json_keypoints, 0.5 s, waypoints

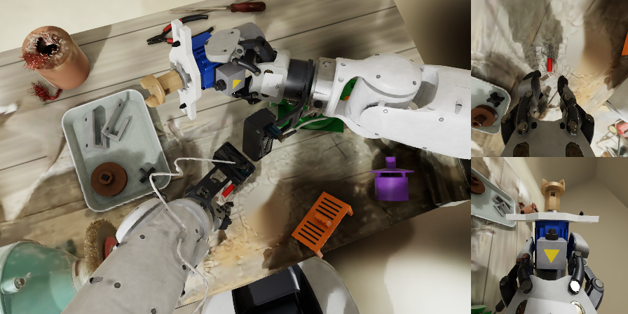R 572 51 260, 50 86 -9, 36 -11 93, 65. L 401 93 45, 21 -37 -90, -87 -49 0, 31. Camera 344 107 703, 19 -11 -98, -31 -95 4
{"right": {"points": [512.0, -52.5, 271.2, 556.8, 55.3, 220.3, 587.2, 46.3, 299.6]}, "left": {"points": [375.8, 137.6, 153.9, 379.2, 80.7, 45.4, 423.2, 105.6, 45.4]}}

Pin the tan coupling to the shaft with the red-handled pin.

{"right": {"points": [512.0, -52.5, 271.3, 564.2, 53.2, 239.6, 579.8, 48.5, 280.5]}, "left": {"points": [384.2, 125.7, 123.7, 385.7, 69.4, 14.8, 430.2, 93.0, 14.9]}}
